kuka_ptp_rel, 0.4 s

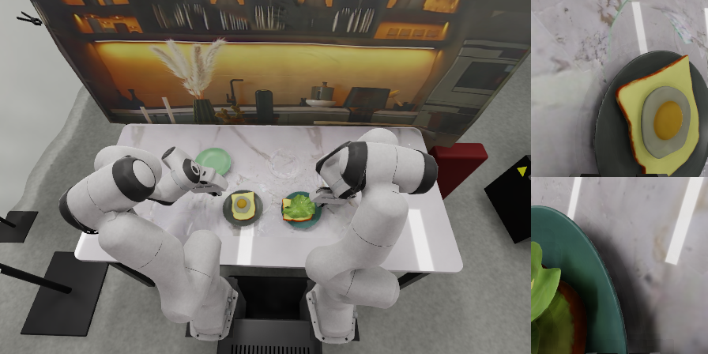R joints -21 23 14 -146 46 146 -21, 380 -213 31, -13 51 -85, 22 -82 -53, 5. L joints 76 25 -60 -148 -9 143 84, 394 241 97, -14 -51 -85, -22 -82 53, 17. Camera -199 -8 1183, 53 3 -85, 2 -100 -2

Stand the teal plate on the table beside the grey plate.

R: PTP_REL {A1 0.08, A2 0.02, A3 -0.06, A4 -0.01, A5 0.08, A6 -0.01, A7 -0.08}
R: GRIP(0.0)
L: GRIP(18.0)
